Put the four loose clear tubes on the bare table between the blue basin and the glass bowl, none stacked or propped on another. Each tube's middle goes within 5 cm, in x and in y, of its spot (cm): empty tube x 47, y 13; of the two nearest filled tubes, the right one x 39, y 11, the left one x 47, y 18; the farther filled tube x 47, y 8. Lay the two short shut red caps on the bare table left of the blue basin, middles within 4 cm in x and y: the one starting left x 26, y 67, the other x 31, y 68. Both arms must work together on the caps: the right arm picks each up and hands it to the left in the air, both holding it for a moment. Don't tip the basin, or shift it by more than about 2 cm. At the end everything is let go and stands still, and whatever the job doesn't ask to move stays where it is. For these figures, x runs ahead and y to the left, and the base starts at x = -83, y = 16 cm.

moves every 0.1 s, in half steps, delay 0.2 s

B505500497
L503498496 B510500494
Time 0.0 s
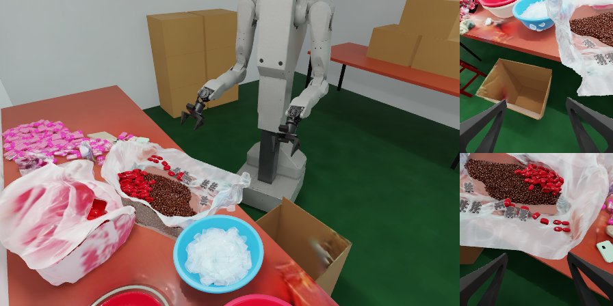C533 R438689604455565438413484546089e518653730 L564687533466562429414511551090e631653668 E500547

L503498496 B515499493
B518499491
B519499491
B520499491
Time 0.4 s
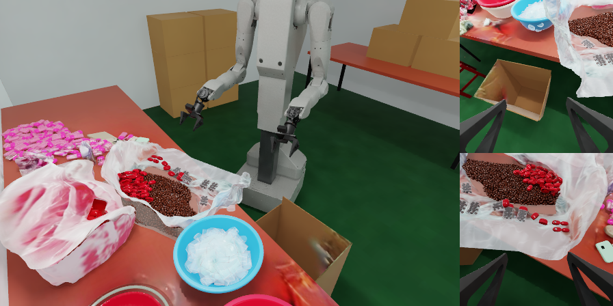C533 R436689603455565439413484547089e517653729 L560687531465562430415511552090e630653665 E500547

B520499491
B520499491
B520499491
B519499491
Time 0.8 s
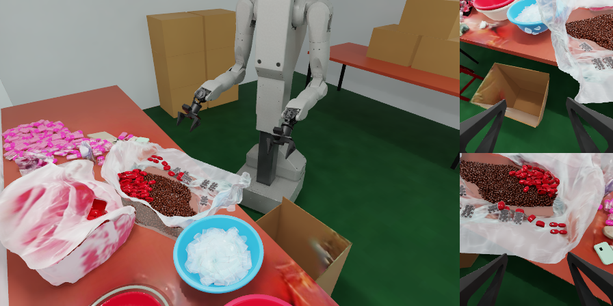C533 R432689601454565440414484549089e516653726 L555687527464562431416511553090e627653660 E500547

B519498491
B519498491
B520498491
B520499491
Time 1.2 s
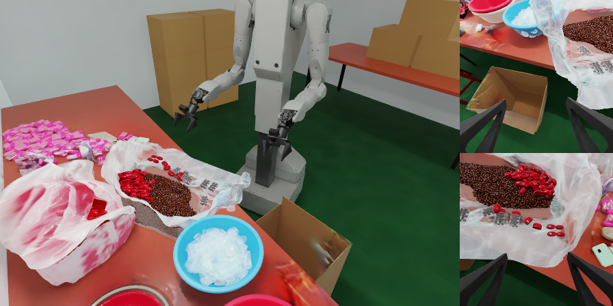C533 R428689600452565441415484550089e514653723 L549687523463562431417511555090e624653655 E500547

B520499491
B520499491
B520499491
B520499491
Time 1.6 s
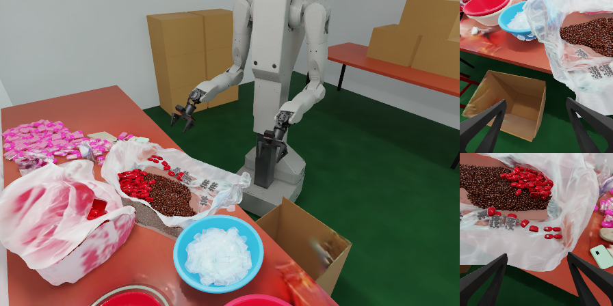C533 R423689598451565442416484552089e512653719 L543687519461562432418511557090e620653649 E500547

B520498491
B519498491
B519498491
B519499491
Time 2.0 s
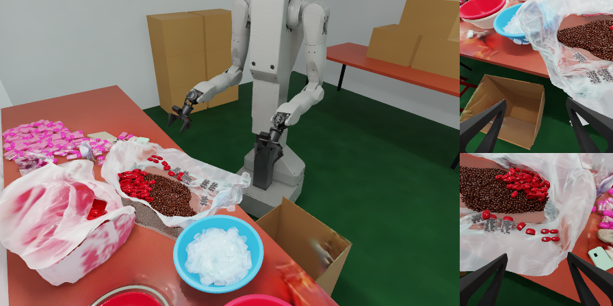C533 R419689597450565442417484553089e510653716 L538687516460562433419511558090e617653645 E500547

B520499491
B520499491
B520499491
B520499491
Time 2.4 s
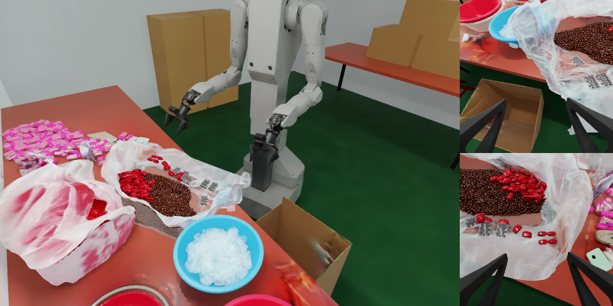C533 R415689596449565443418484555089e508653713 L532687512459562434420511560090e614653640 E500547

B520499491
B520498491
B520498491
B520498491
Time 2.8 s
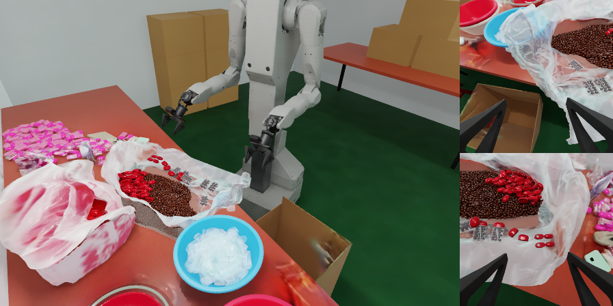C533 R410689594448565444419484557089e505653710 L526687509458562434422511561090e610653635 E500547

B519499491
B519499491
B519499491
B520499491
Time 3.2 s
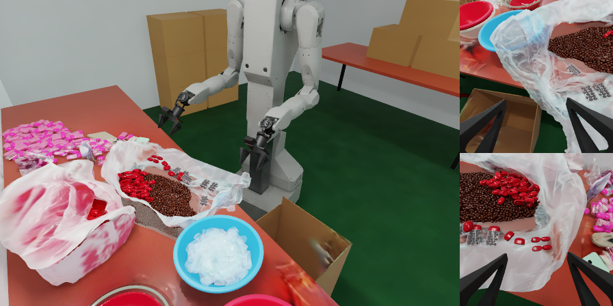C533 R405689593447565445420484558089e503653707 L519687505456562435423511563090e606653629 E500547

B520499491
B520499491
B520498491
B520498491
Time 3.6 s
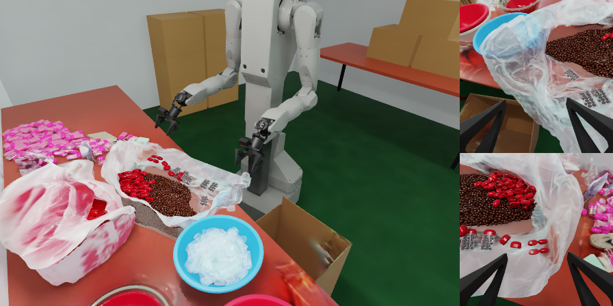C533 R401689592446565446421484560089e501653704 L514687502455562436424511564090e603653625 E500547

B520498491
B520499491
B520499491
B520499491
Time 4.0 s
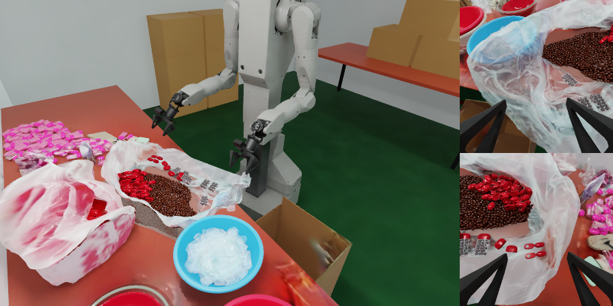C533 R396689591445565447423484561089e498653701 L506687499454562437425511566090e598653619 E500547

B520499491
B520499491
B520499491
B519499491
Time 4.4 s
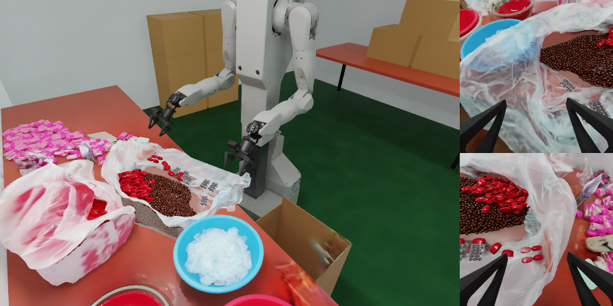C533 R392689590444565449424484563089e496653698 L500687496453562438427511567090e594653615 E500547

B519498491
B519498491
B520498491
B520499491
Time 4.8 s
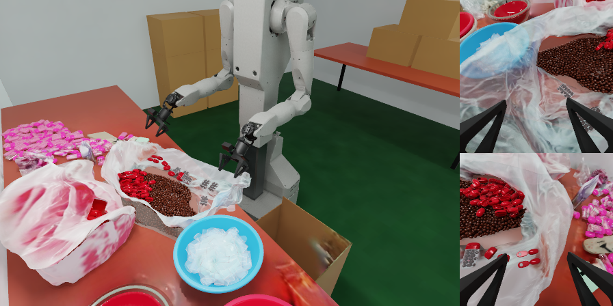C533 R387689590443565450425484564089e493653696 L494687493451562439428511568090e590653610 E500547

B520499491
B520499491
B520499491
B520499491
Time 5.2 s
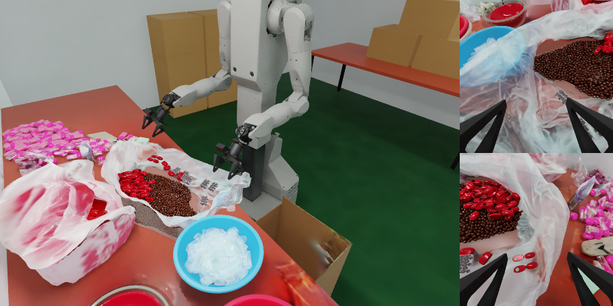C533 R383689589442565451426484565089e491653693 L488687491450562440429511570090e586653606 E500547

B520499491
B520499491
B520499491
B520499491
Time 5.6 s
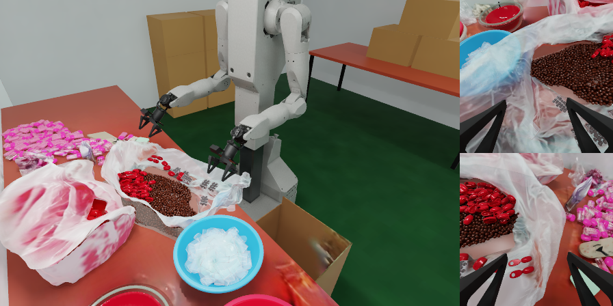C533 R378689588441565452427484567089e488653690 L482687488449562441430511571090e582653602 E500547

B520499491
B520499491
B520498491
B520498492
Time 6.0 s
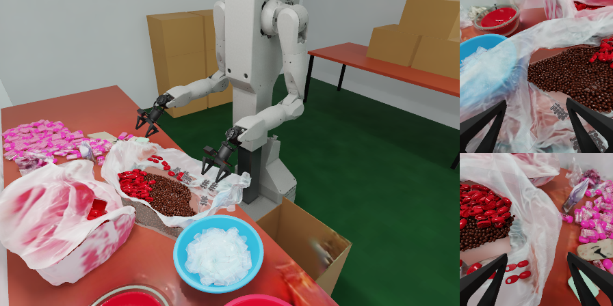C533 R373689588440565453429484568089e485653687 L474687485448562442432511572090e577653597 E500547

B520498491
B520499491
B520499491
B520499491
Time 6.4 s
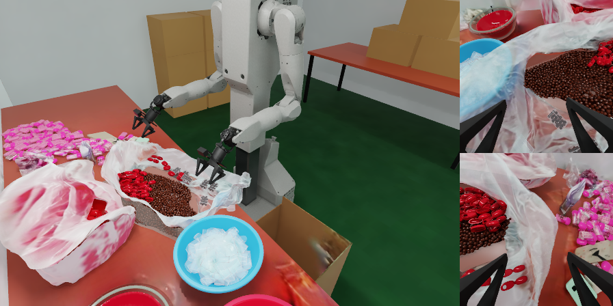C533 R369689587439565454430484570089e483653685 L469687483447562443433511573090e573653593 E500547

B519499491
B519499491
B519499491
B520499491
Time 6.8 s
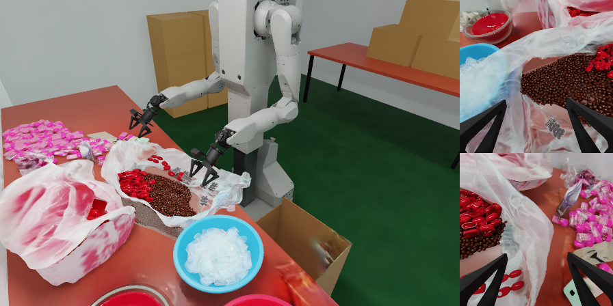C533 R365689587438565455431484571089e480653683 L462687481446562444434511575090e569653589 E500547

B520499491
B520499491
B520499491
B520499491
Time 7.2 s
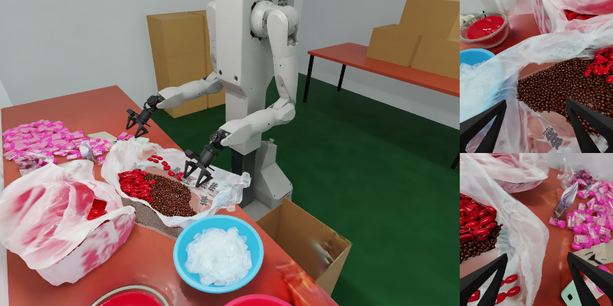C533 R360689587438565456433484572089e477653680 L456687479445562445436511576090e564653585 E500547

B520499491
B520499491
B520499491
B520499491
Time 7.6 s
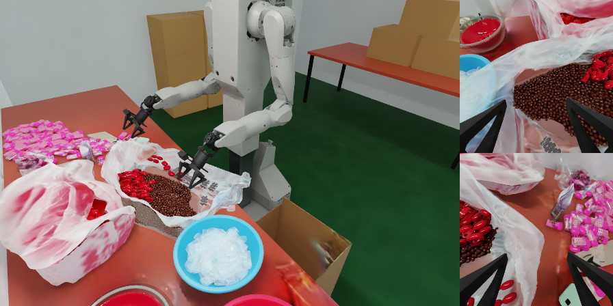C533 R355689587437565458434484574089e474653678 L448687477444562446438511577090e559653580 E500547

B520498491
B520498491
B520499491
B520499491
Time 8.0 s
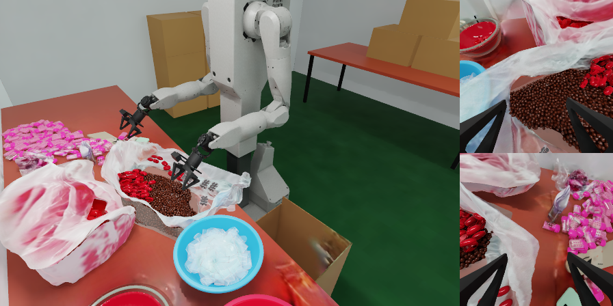C533 R350689587436565459436484575089e471653675 L441687475443562447439511579090e554653576 E500547

B520499491
B520499491
B520499491
B520499491
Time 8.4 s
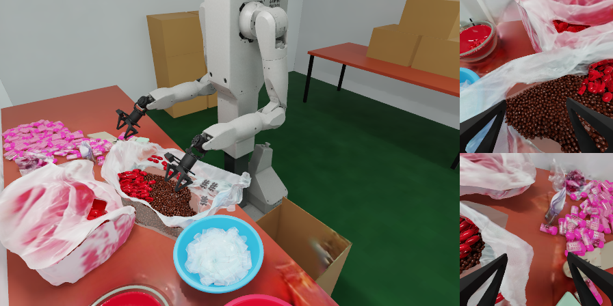C533 R346689587435565460437484576089e468653673 L435687474442562448441511580090e549653572 E500547

B520499491
B520499491
B520499491
B520499491
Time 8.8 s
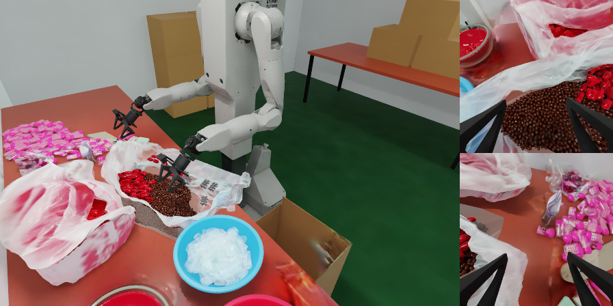C533 R342689587434565461438484577089e466653671 L429687472441562449442511581090e545653569 E500547

B520499491
B520499491
B520499491
B520499491
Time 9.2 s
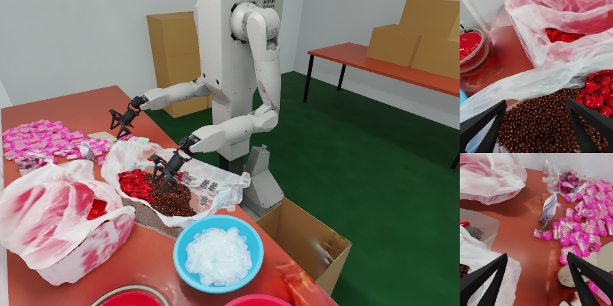C533 R337689587434565462440484578089e463653669 L422687471440562450443511582090e540653565 E500547

B520499491
B520499491
B520499491
B520499491
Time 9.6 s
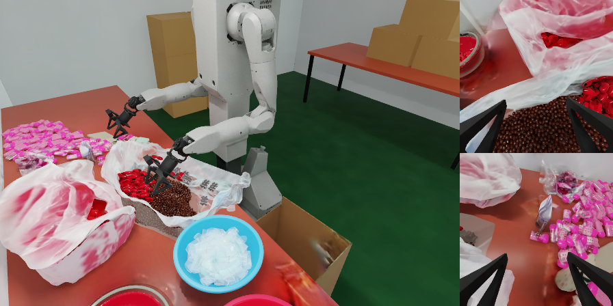C533 R332689587433565464441484579089e460653667 L415687469439562451445511583090e535653562 E500547

B520499491
B520499491
B520499491
B520499491
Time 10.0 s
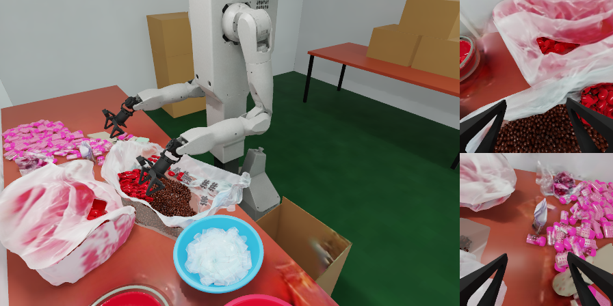C533 R327689588432565465443484581089e456653664 L407687468438562453447511584090e529653558 E500547

B520499491
B520499491
B520499491
B515499494
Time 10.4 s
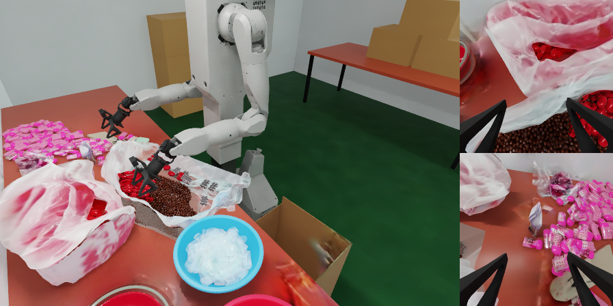C533 R323689588432565466445484582089e453653663 L400687467437562454448511585090e524653555 E500547

B510499497
B505499499
hold
hold
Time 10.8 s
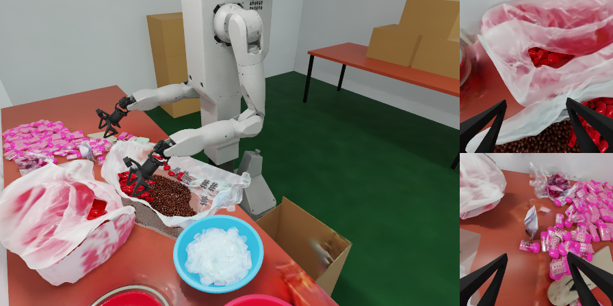C533 R320689588431565467445484582089e451653661 L397687466437562454449511585090e521653553 E500547

hold
L513502509501498498500
L526506519503494499500
L546514535506490499492
L564524549508488498492
L584530565511484495487
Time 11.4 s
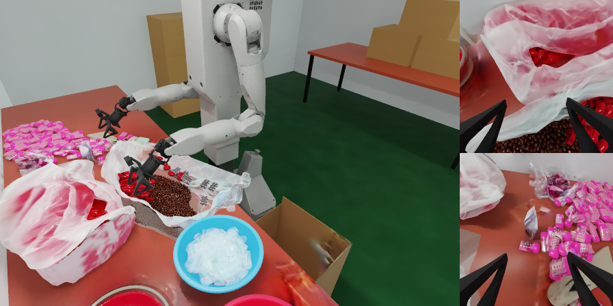C533 R320689588431565467445484582089e451653661 L400687469438563452446511584085e524653558 E500547

L599532572512482496492
L608534583514480497485
L617538589515478495490
L621538589513476494489e578462604
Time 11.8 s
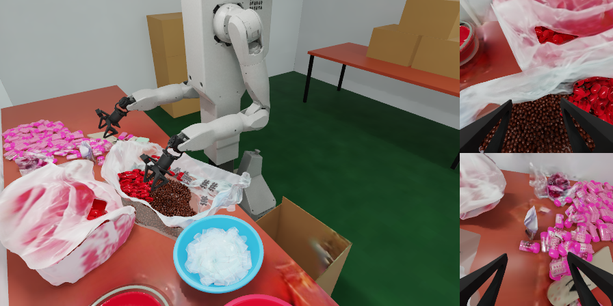C533 R320689588431565467445484582089e451653661 L420692482447568449436506576064e535650577 E500547

L620536591515476495500e582454594
L625534587513478494500
L628534589513478494500e579438595
L628536596515476495500e578432592
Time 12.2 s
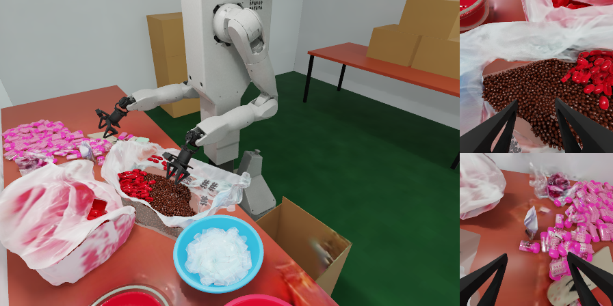C533 R320689588431565467445484582089e451653661 L439697495456573448426504567056e546643592 E500547

L632538594513474494500e580426582
L633544592514474493500e575424575
L630554597516476494500e568422571
L608568583513480494500e554440545
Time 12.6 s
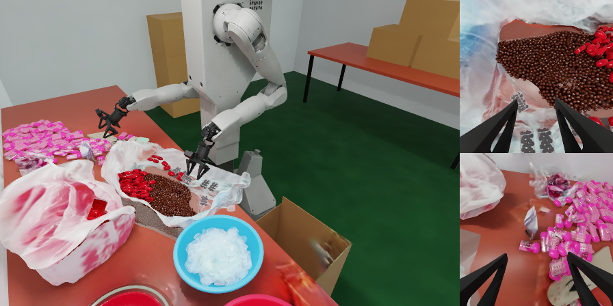C533 R320689588431565467445484582089e451653661 L464705512467579447415500553056e560631607 E500547

L589578565511482495500
L550578537507492497500
L520568518e524510460
L502550504e529516445
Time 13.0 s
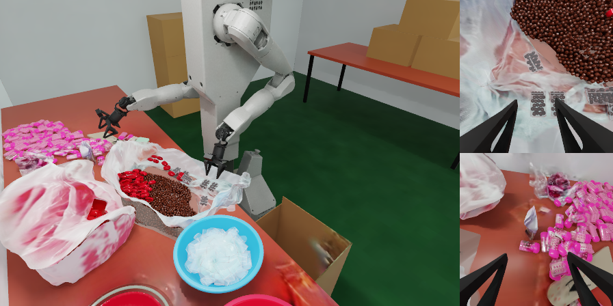C533 R320689588431565467445484582089e451653661 L479718523475583450411500545056e568624612 E500547

L499534490
L499516490
L497504498e503504488
Le507500490
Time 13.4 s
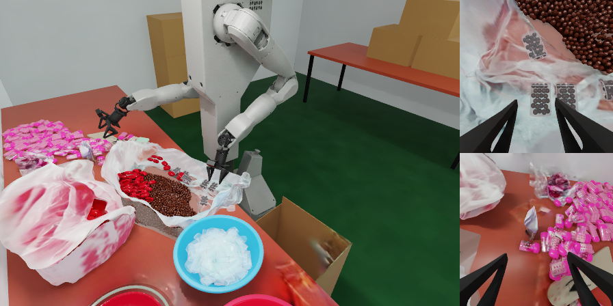C533 R320689588431565467445484582089e451653661 L480725523474583450411500545056e570626607 E500547

hold
hold
hold
hold
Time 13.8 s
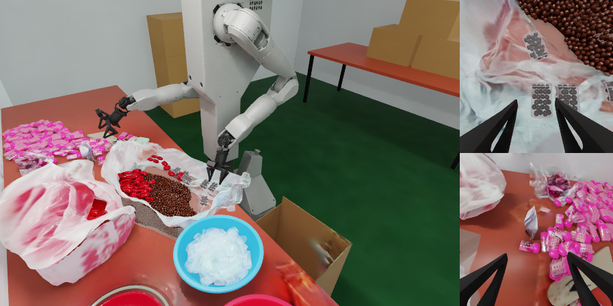C533 R320689588431565467445484582089e451653661 L480725523474583450411500545056e570626605 E500547

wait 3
L494510501500502500496
L489518502500504500500
L490530501
L494538501e506516461
L500532500e512512460
L501522496
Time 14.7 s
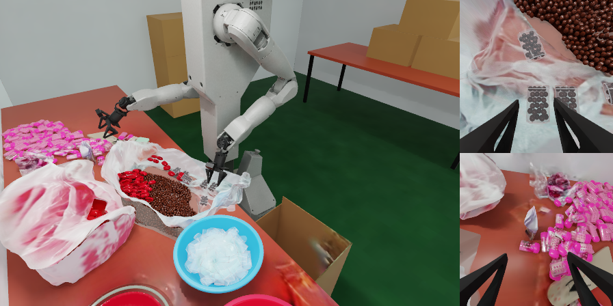C533 R320689588431565467445484582089e451653661 L478731525473583450411499546052e570628602 E500547

L504510491498500499492
L499502497500500500492
L500498500500500500485
L502500501500500500485
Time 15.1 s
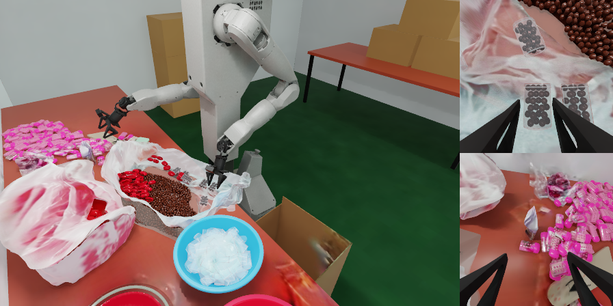C533 R320689588431565467445484582089e451653661 L478733524473582450411499546043e571630599 E500547

L502500501500500500485
L502500501500500500492
L502500501500500500492
L500500500500500500492
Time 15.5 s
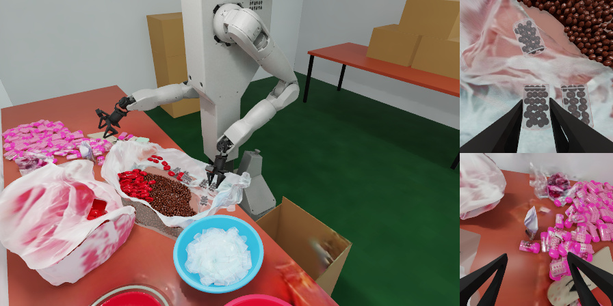C533 R320689588431565467445484582089e451653661 L478733524473582450411499546038e571630599 E500547

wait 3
L500484500
L500468500
L499442497
L502428497e533478498
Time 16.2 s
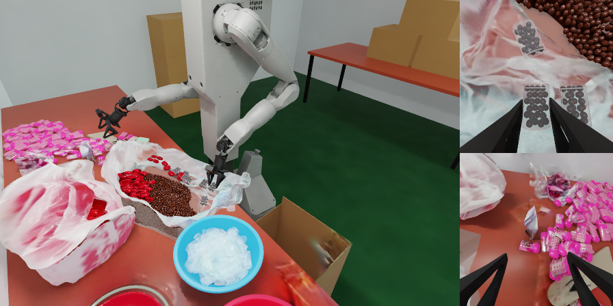C533 R320689588431565467445484582089e451653661 L477729523472582450412499547038e572628599 E500547

L492412473500496500490e523488491
L481404449
L460416416497492501490
L446428390497486501490
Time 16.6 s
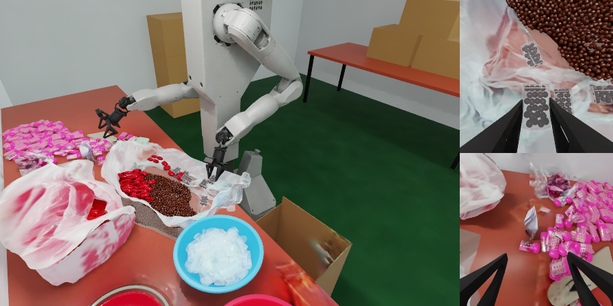C533 R320689588431565467445484582089e451653661 L476713518475583450410500544038e572629598 E500547

L434450375498484503490
L427464375499486504490
L430472373501486503490
L432478367499484502490e388566426
